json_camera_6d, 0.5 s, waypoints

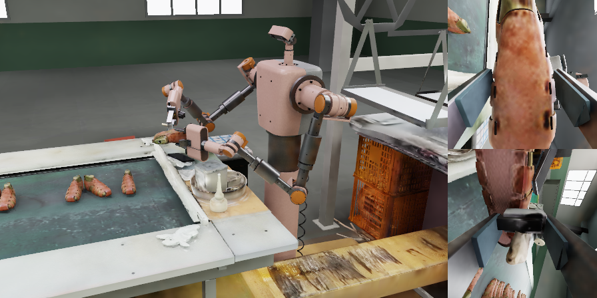R -237 -104 1878, -7 70 -71, 2 -71 -70, 42. L -195 -52 1847, -73 -22 64, -2 -94 -34, 60. Camera 827, 0 -94 -34
{"right": {"position": [-0.237, -0.104, 1.878], "rotation": [0.997, 0.067, -0.032, 0.025, -0.709, -0.705], "gripper": 0.042}, "left": {"position": [-0.195, -0.052, 1.847], "rotation": [-0.679, 0.263, -0.686, -0.018, -0.939, -0.343], "gripper": 0.060}}

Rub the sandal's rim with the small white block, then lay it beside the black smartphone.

{"right": {"position": [-0.253, -0.101, 1.878], "rotation": [0.997, 0.068, -0.035, 0.024, -0.707, -0.707], "gripper": 0.000}, "left": {"position": [-0.194, -0.054, 1.851], "rotation": [-0.686, 0.260, -0.680, -0.016, -0.939, -0.343], "gripper": 0.020}}
